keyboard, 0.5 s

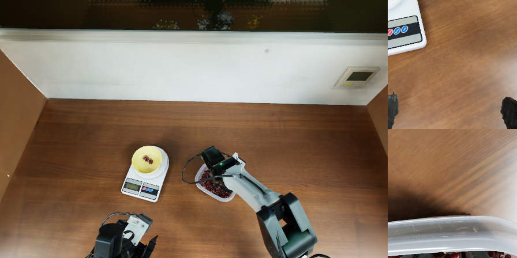R 119 898 281, 18 96 20, 76 0 -64, 20. L -165 805 85, 32 77 55, 87 -1 -50, 90. Camera 941, 0 87 50, 100 0 0

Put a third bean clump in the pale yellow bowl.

R> a19 r87 w11 i12 q3 j6 x1
